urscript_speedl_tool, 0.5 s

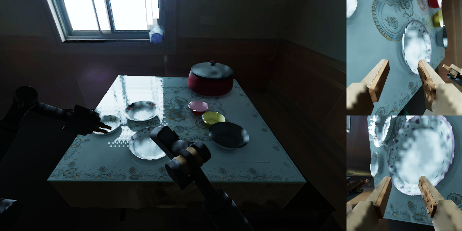R -50 465 448, -42 60 68, 64 73 -25, 30. L -283 469 532, 74 62 25, 67 -72 -19, 30. Base. Head 0 36. Camera 576, 0 59 80, 100 -1 0

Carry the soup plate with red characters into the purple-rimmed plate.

speedl(in_tool([0.000, 0.000, 0.000, 0.00, 0.00, 0.00]), a=5) # right
rq_move(150) # right
speedl(in_tool([0.000, 0.000, 0.000, 0.00, 0.00, 0.00]), a=5) # left
rq_move(149) # left
set_base([0.050, -0.004, 0.011])
set_head([0.00, 0.00])
